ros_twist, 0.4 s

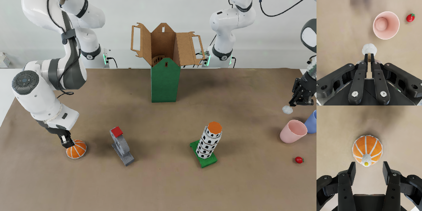R 663 -358 116, -1 1 -100, 89 46 -1, 51. L 551 537 199, 0 0 -100, 99 -13 0, 9. Camera 1045 -31 878, -58 3 -81, 2 100 2

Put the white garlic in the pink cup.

right_twist: {linear: {x: 0.000, y: 0.000, z: 0.000}, angular: {x: 0.00, y: 0.00, z: 0.00}}
right_gripper: {position: 0.050}
left_twist: {linear: {x: 0.085, y: 0.096, z: -0.069}, angular: {x: 0.00, y: -0.01, z: -0.23}}
left_gripper: {position: 0.000}
